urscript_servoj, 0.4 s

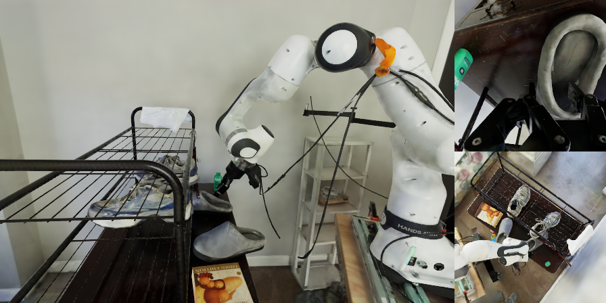R joints 7 33 -13 -115 125 175 -137, 616 -126 87, 55 -5 -83, -17 97 -17, 48. Camera 288 682 510, 33 -90 -27, -93 -36 5
servoj([0.1149, 0.5814, -0.2197, -2.0156, 2.1741, 3.0463, -2.3908])
rq_move(114)

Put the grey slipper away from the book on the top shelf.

servoj([0.1157, 0.7048, -0.2250, -1.9006, 2.1760, 3.0371, -2.3717])
rq_move(115)
